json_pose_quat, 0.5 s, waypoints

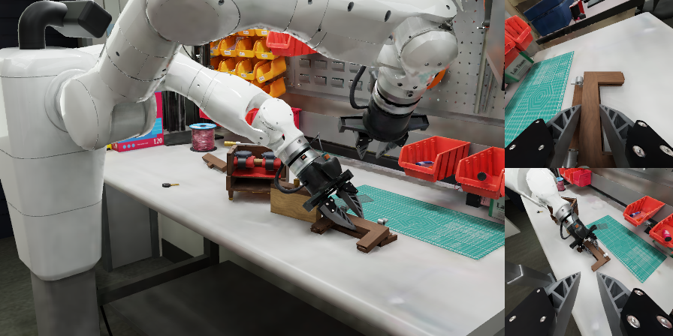R 368 -455 222, 42 52 -75, 78 -63 0, 25. L 493 -343 30, 18 -71 -68, -95 5 -31, 27. Camera -434 -978 471, 67 69 -28, 72 -70 0
{"right": {"position": [0.368, -0.455, 0.222], "rotation": [0.154, -0.844, -0.401, -0.320], "gripper": 0.025}, "left": {"position": [0.493, -0.343, 0.030], "rotation": [0.175, 0.585, -0.704, 0.362], "gripper": 0.027}}

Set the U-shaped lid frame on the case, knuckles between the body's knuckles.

{"right": {"rotation": [0.154, -0.844, -0.402, -0.319]}, "left": {"position": [0.493, -0.342, 0.055], "gripper": 0.000}}
